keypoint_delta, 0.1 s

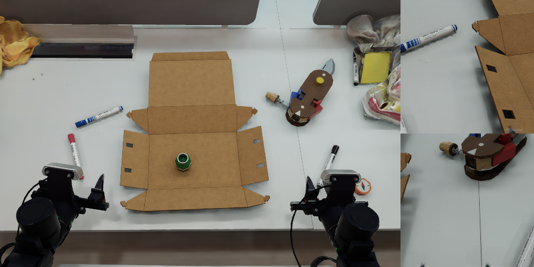R 286 728 258, -6 43 90, 100 8 3, 35. L -258 723 260, 16 42 89, 99 -3 -16, 67. Camera 848, 1 89 46, 100 -1 0

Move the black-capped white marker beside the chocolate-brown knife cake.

R506483520520531488511530479 L523482520507528476518528487
